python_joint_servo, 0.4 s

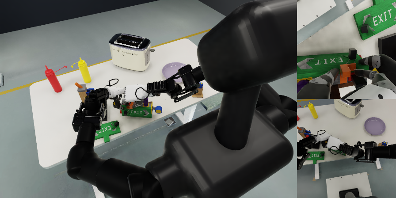R joints 93 -7 -18 80 -95 -4 -18, 443 80 97, 14 22 -96, 52 81 26, 26, tips -21 117 184, -22 165 203, -34 117 152, -55 123 145, -76 129 139. L joints -52 23 -44 -61 125 -31 -26, 488 95 72, -31 -36 -88, 76 -65 0, 46, tips 20 124 171, 22 203 183, 30 145 130, 52 150 125, 74 154 119. Camera -105 274 811, 58 -31 -75, -47 -88 0
right.servo_j([1.625, -0.118, -0.321, 1.401, -1.662, -0.065, -0.306])
right.gripper.move(0.026)
right.move_thumb(-0.021, 0.117, 0.184)
right.move_index(-0.022, 0.165, 0.203)
right.move_middle(-0.034, 0.117, 0.152)
right.move_ring(-0.055, 0.123, 0.145)
right.move_little(-0.076, 0.129, 0.139)
left.servo_j([-0.912, 0.393, -0.762, -1.057, 2.181, -0.539, -0.460])
left.gripper.move(0.046)
left.move_thumb(0.020, 0.124, 0.171)
left.move_index(0.022, 0.203, 0.183)
left.move_middle(0.030, 0.145, 0.130)
left.move_ring(0.052, 0.150, 0.125)
left.move_little(0.074, 0.154, 0.119)

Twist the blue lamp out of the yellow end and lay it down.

right.servo_j([1.690, -0.210, -0.285, 1.509, -1.606, -0.017, -0.303])
right.gripper.move(0.033)
right.move_thumb(-0.021, 0.118, 0.184)
left.gripper.move(0.000)
